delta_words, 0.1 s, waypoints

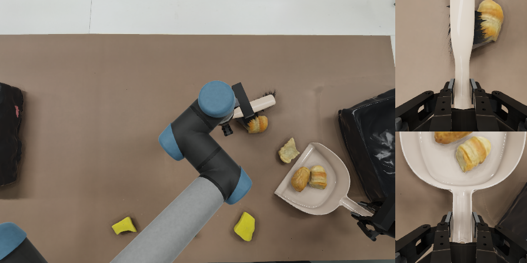R 509 782 -122, -14 98 12, 62 0 78, 28. L 94 793 164, 15 99 6, 37 0 -93, 21. Camera 874, 2 99 15, 100 -2 0

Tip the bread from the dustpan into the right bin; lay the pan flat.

R left 1 down 1 away 1 tipaway 0 close 28 L right 40 near 70 ccw 8 close 21
